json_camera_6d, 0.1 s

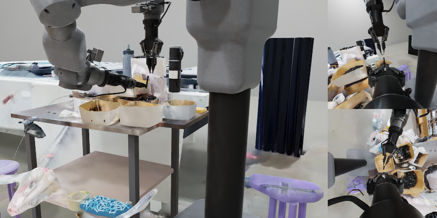R -48 -149 1158, -1 98 18, -82 -11 57, 11. L -72 -90 1148, 77 11 63, 57 30 -76, 6. Camera 285, 0 -98 -20
{"right": {"position": [-0.048, -0.149, 1.158], "rotation": [-0.577, 0.141, -0.804, -0.817, -0.114, 0.566], "gripper": 0.011}, "left": {"position": [-0.072, -0.090, 1.148], "rotation": [0.275, -0.947, -0.168, 0.573, 0.302, -0.762], "gripper": 0.006}}

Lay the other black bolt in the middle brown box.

{"right": {"position": [-0.050, -0.149, 1.158], "rotation": [-0.576, 0.143, -0.805, -0.818, -0.113, 0.565], "gripper": 0.006}, "left": {"position": [-0.074, -0.090, 1.148], "rotation": [0.278, -0.944, -0.175, 0.569, 0.309, -0.762], "gripper": 0.000}}
